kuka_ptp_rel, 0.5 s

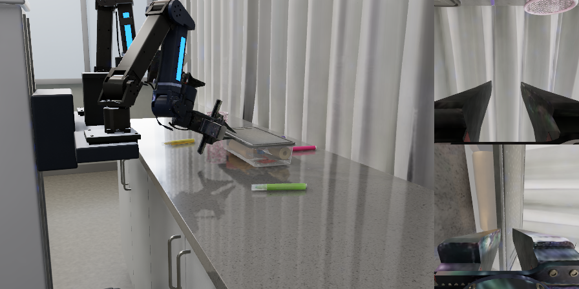R joints 40 133 28 77 38 110, 360 -93 81, 93 -4 -37, 37 -3 93, 17. L joints -12 95 9 74 -10 -1, 356 206 219, 98 -3 -18, 4 100 0, 39. Camera -118 -1252 311, 34 92 -20, 94 -35 0

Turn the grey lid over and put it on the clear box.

R: PTP_REL {A1 -0.90, A2 -13.25, A3 -5.71, A4 -10.50, A5 -1.87, A6 1.07}
R: GRIP(25.8)
L: GRIP(40.0)
